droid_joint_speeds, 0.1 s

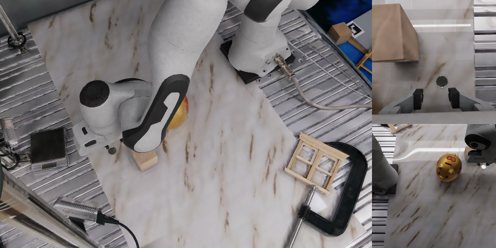R joints 34 38 -22 -123 33 155 -59, 542 82 46, 0 -1 -100, 100 0 0, 38. Camera 576 518 985, -24 -37 -90, -87 48 4

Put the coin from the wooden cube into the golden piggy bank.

[-0.02, 0.10, 0.02, 0.10, 0.03, 0.00, -0.01, 0.46]
